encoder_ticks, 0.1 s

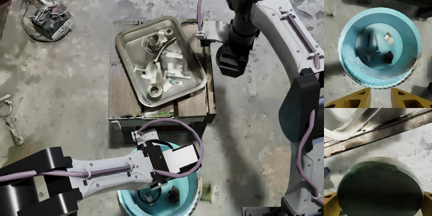R joints 16 127 115 -79 0 -58, 411 -191 438, -3 0 -100, 96 -27 -2, 80. L joints -70 111 61 -38 -9 -85, 138 13 324, 17 2 -99, 27 -96 2, 18. Camera 16 -4 1201, 32 0 -95, -1 -100 0
2231,3498,3356,1150,2047,1387,80,1254,3307,2737,1616,1948,1077,18

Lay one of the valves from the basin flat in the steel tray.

2284,3530,3410,1134,2035,1459,39,1256,3379,2704,1696,1953,1057,17
